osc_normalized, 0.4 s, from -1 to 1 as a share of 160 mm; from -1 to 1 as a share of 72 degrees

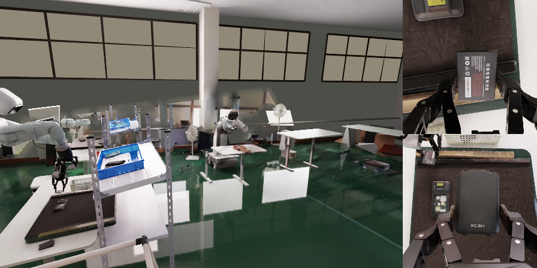R 455 34 376, -2 58 -82, 100 4 1, 60. L 280 287 89, -8 -24 -97, -99 10 6, 52. Camera 898 -1632 938, 32 92 -21, 95 -33 0

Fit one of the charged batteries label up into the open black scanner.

[0.000, 0.000, 0.000, 0.000, 0.000, 0.000, 0.01, 0.154, -0.666, 0.019, -0.039, 0.023, 0.062, 0.23]
